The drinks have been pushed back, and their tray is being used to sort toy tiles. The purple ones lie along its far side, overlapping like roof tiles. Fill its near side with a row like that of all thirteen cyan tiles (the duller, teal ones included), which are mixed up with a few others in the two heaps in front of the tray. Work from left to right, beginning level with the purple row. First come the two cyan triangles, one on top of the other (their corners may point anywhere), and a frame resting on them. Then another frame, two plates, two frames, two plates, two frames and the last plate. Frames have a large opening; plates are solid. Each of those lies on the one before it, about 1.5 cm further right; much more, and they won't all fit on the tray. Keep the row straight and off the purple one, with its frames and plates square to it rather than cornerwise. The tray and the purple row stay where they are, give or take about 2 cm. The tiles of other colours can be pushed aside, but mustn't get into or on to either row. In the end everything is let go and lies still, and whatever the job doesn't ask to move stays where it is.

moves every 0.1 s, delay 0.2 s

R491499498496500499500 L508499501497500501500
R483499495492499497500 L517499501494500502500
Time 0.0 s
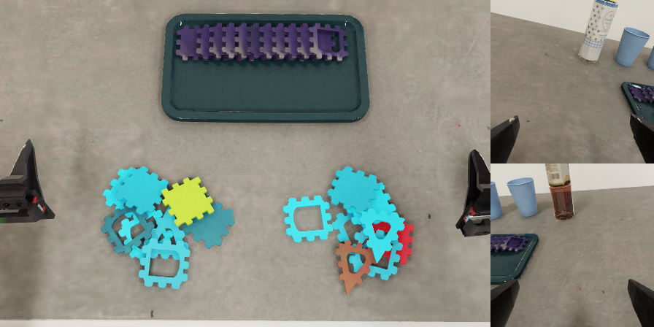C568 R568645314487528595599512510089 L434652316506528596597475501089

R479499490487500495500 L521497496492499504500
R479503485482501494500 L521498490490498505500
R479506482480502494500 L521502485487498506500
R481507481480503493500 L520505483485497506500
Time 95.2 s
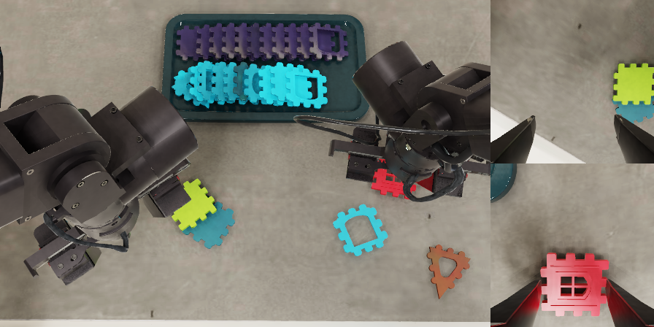C568 R543675322509599514598493482052 L470662292496600507578499562063

R501500499500499499509
hold
R500496500
R500493500
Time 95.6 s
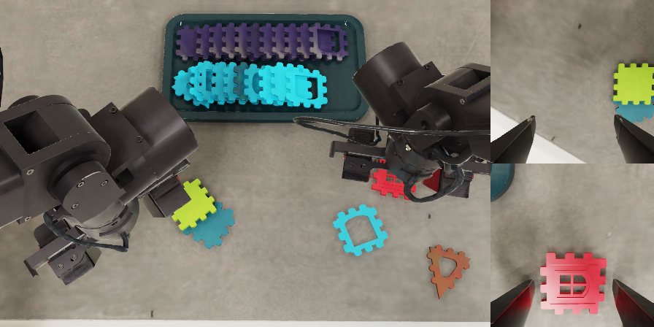C568 R543675322510598514598492483063 L470662292496600507578499562063

R500487500
R500484500
R496481493501498500500
R492479486502495500500
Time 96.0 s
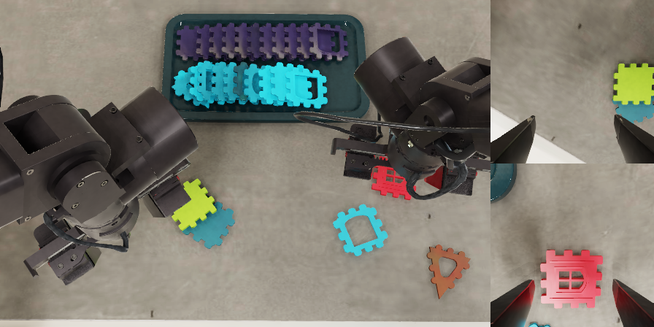C568 R544672322511598514598492483063 L470662292496600507578499562063

R488483479503491501500
R486489475504489501500
R487495474504489501500
R488497478504490501500
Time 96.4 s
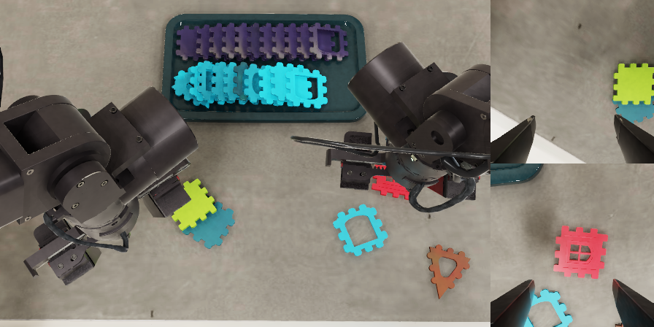C568 R539665316508598519599493492063 L470662292496600507578499562063

R491498485503493501500
R491498488503494502500
R493499490504494502500
R493499491503495501500
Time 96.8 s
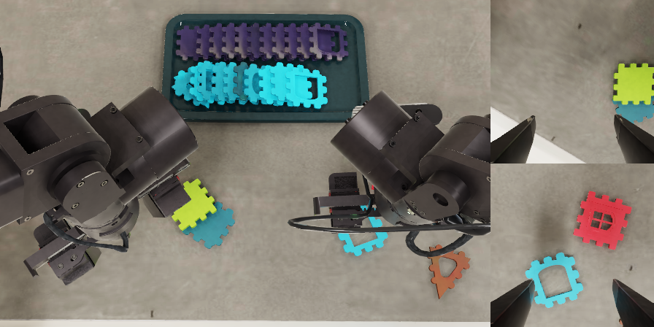C568 R535664306505597523600494506063 L470662292496600507578499562063

R494499493503495501500
R496499497502498501500
R497499497502497501500
R496500496503495502500
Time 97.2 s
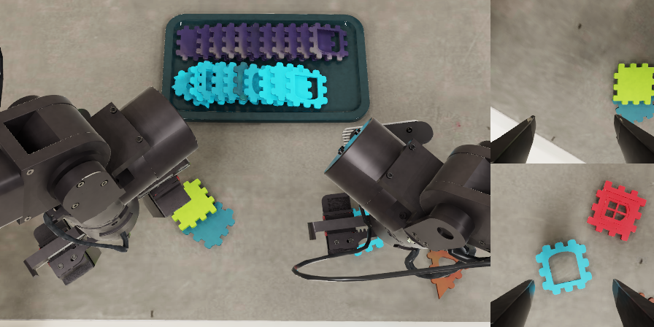C568 R532664302502596526599495514063 L470662292496600507578499562063

R495500494503493502500
R494500495503493501500
R496499498502496501500
R498499500
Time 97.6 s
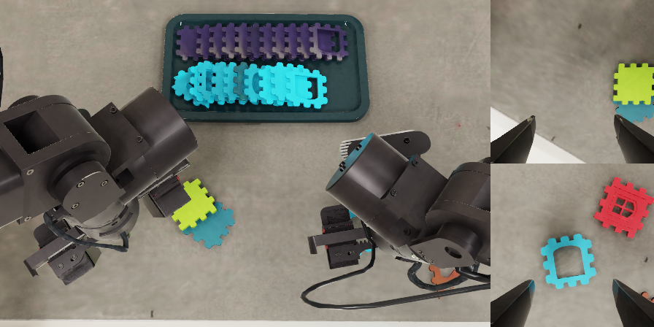C568 R531664300499596528598495519063 L470662292496600507578499562063

R498499501
hold
hold
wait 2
R498500497502495501500
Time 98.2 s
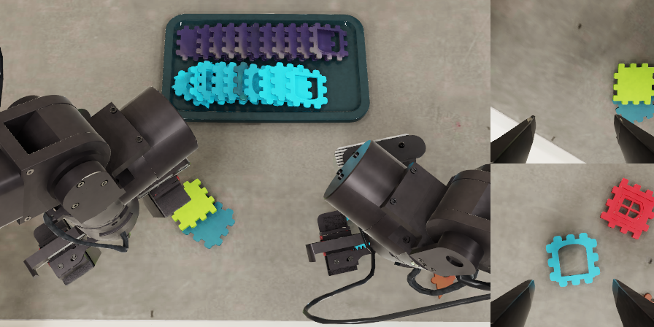C568 R530664299498596529597496522063 L470662292496600507578499562063

R496500494504490502500
R495501493504489501500
R494501495504491501500
R495501495502495501500
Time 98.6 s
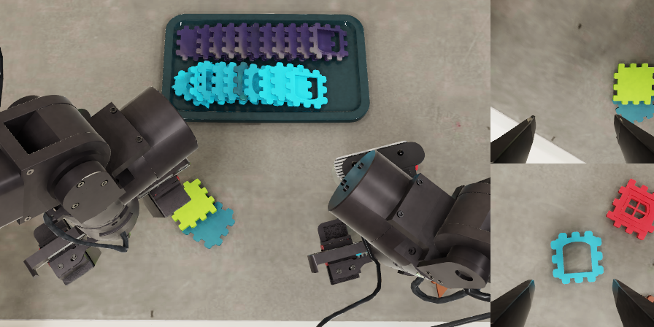C568 R530664297494595532596496529063 L470662292496600507578499562063

R496500495
R496501495
R497502495
R498502497
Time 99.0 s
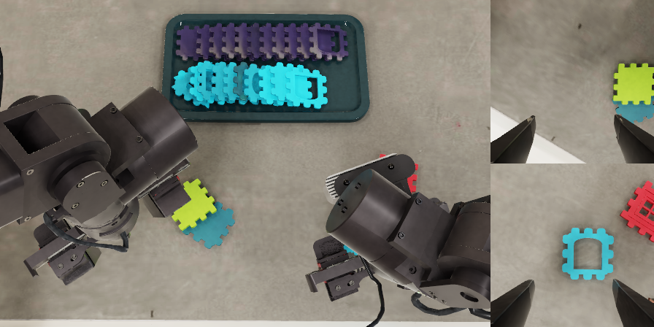C568 R528664294491594533593496536063 L470662292496600507578499562063

hold
hold
hold
R502502506497501499500 L507502507
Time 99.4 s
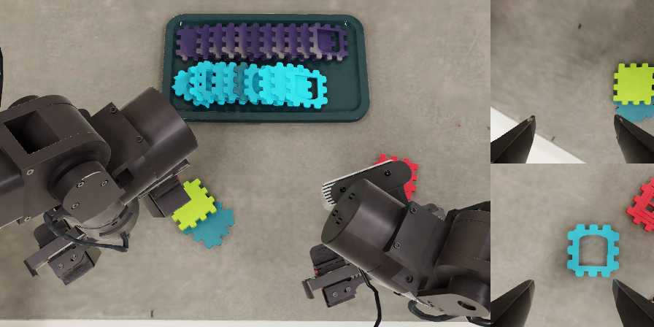C568 R527664293491594533593496536063 L470662292496600507578499562063

R504504512495501499500 L513503513
R504508516490500498500 L520507518
R504512516487498498500 L523509520500500498500
R502515511488497499500 L523513520
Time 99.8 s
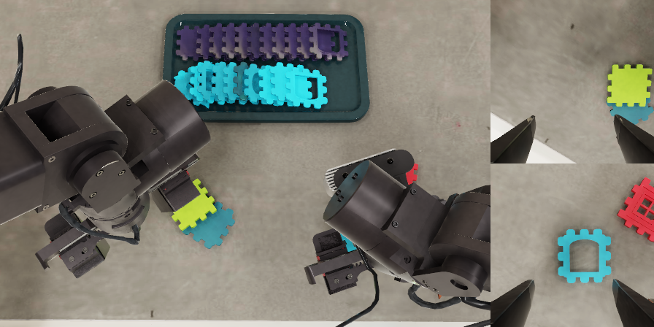C568 R529667298495596528595496532063 L474664295495600506578500562063

R500517506490497500500 L522515520
R497515502494498501500 L520519517
R496513500 L518522515
R497510499 L515524511
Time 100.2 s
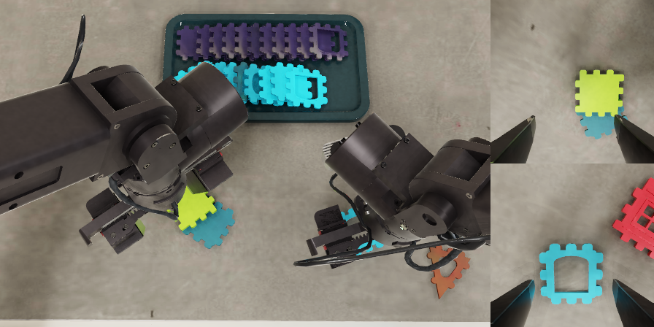C568 R530673302497599517594497534063 L480669301496600505578500562063

R498508499 L512524508
R498504499 L507520504
R498504499 L504517501
R498504498 L503512501
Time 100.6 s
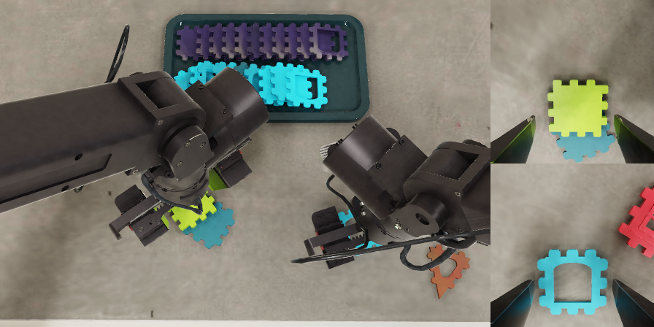C568 R530675302496599517594498534063 L485679305496600505578500563063

R499504498 L502509501
R499504498499499501479 L501505501
R499504498499499501479 L501502500
R497503496498499501488
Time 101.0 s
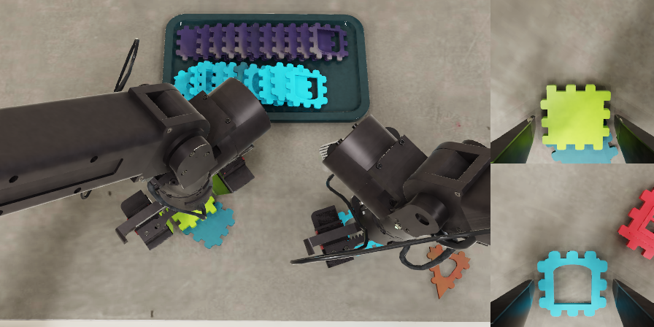C568 R530675302497598517594497534059 L485681305497600506578499562063

R497503496497499501492
R498497496497499501492 L500501500500500499477
R498491495498499501492 L500500500500500499477
R497482501498500502490 L501500501500500499488
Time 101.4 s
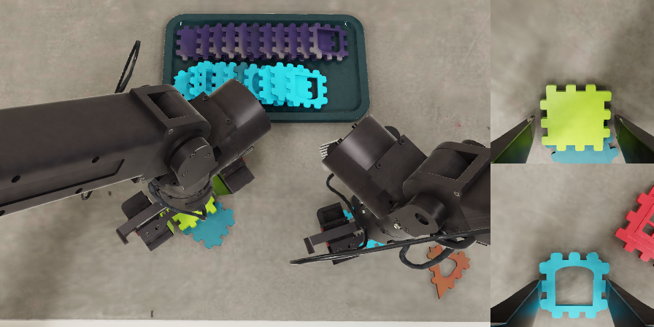C568 R530675303497598518594497534051 L485682305497600506578499562053

R497474510499502503490 L501500501500500499489
R495476519499504504490 L501494501500500499489
R494481523498505504490 L501489500500501499489
R492487527499506505490 L497481499501500501490
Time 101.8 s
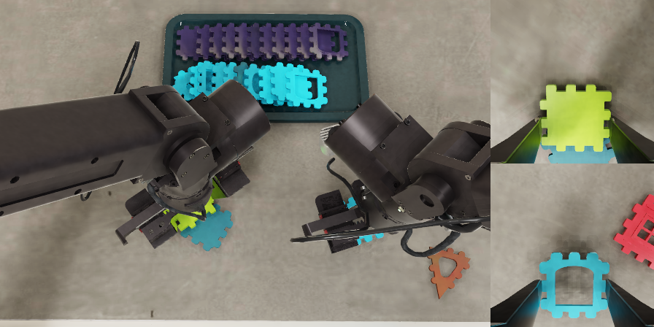C568 R528668306493598516595502531051 L486682305497600506578499562052

R492490528499506506490 L491476498501500503490
R491492529499505506490 L480479498501500505490
R490492531499505506490 L470484497502500506490
R489494531499505506490 L465495496503500507490
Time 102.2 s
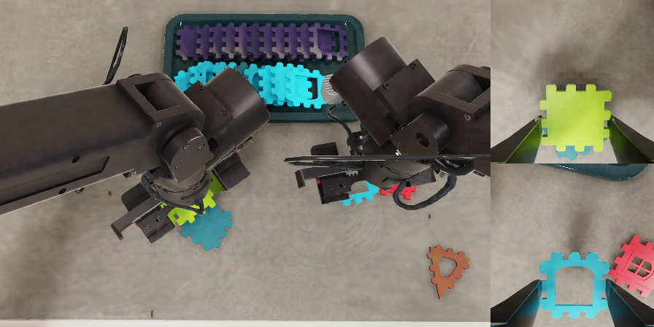C568 R525664318488598515597509522051 L484674304497600507578498562052

R490496531499506506490 L463503495503500508490
R491497528500506506490 L472513497502501507490
R491497525500506507490 L482519500502501505490
R492498521499507507490 L491518501502501502490
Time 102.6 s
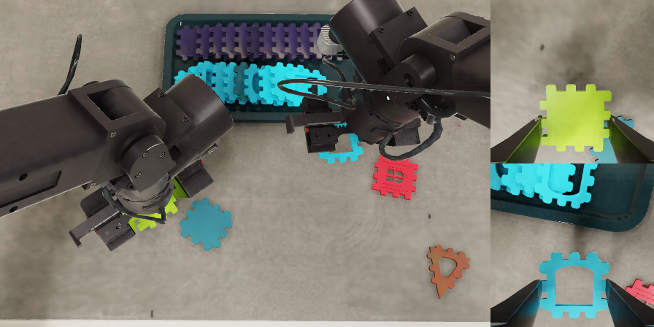C568 R522663330482597515598515515051 L472675302489599508578503562052

R493498519499507507490 L495514502
R494499515499507506490 L498507503
R495499513500507506490 L498504502
R495499510500506506490 L497501502
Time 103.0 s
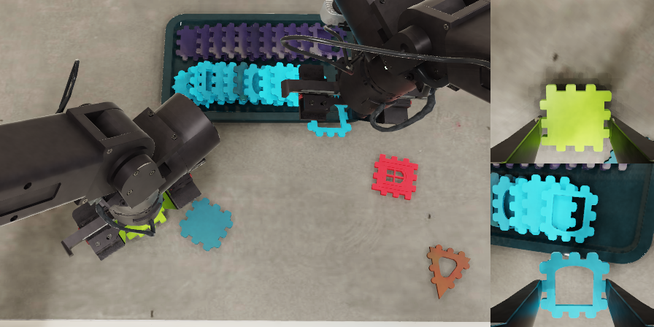C568 R520663336477596516597522508051 L470681302489599509579503562052

R496499509500505505490 L496501501
R497500508499502503490 L496500501501500502514
R497500508 L496499501501500502513
R497499508 L497499501501500502509
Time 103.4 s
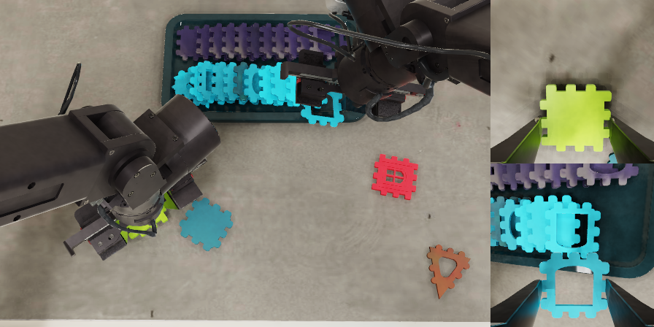C568 R519663341472594517596528501051 L471682302489599510579502562055

R498500507 L497499501
R499500504 L497496500
L498493500
L500487500
